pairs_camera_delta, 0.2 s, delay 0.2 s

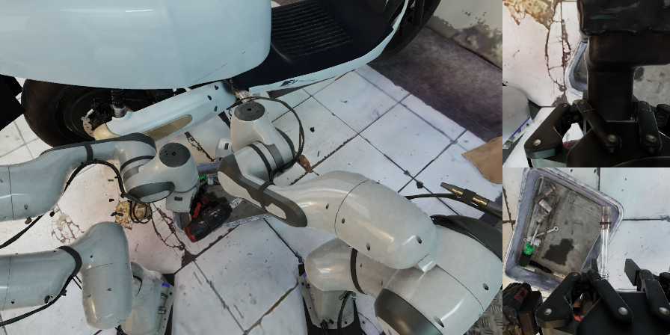R -11 56 955, -2 53 85, 62 67 -41, 47. L -202 120 1008, -6 44 90, 78 -54 32, 57. Camera 1113, 0 -51 -86

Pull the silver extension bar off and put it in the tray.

R: position x=-5 y=+29 z=+40 rotation rx=-0.2 ry=-1.3 rz=-0.2 grip=-7 | L: grip=-41
